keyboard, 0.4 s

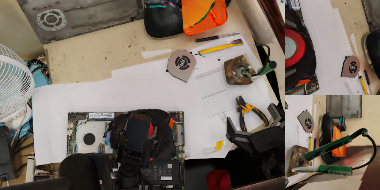R 261 717 149, -29 28 91, 95 -1 31, 107. L -3 770 104, 15 75 65, 97 0 -23, 70. Camera 825, 0 97 25, 100 0 0

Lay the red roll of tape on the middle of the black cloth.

L> d1 f11 x12
